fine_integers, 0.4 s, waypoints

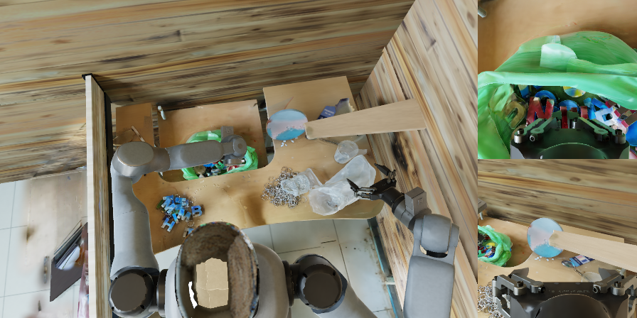R 311 -447 354, 77 30 -56, 39 -92 5, 103. L 517 41 41, 25 29 -92, 2 -96 -29, 10. Camera 14 -35 1345, 35 -2 -94, -8 -100 0
31112,-44691,35426,-25961,-5631,-13854,10320,51690,4129,4100,-28230,205,-3626,956

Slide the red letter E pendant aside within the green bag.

31113,-44691,35426,-25961,-5631,-13855,10320,52143,4135,4324,-28243,252,-3635,0
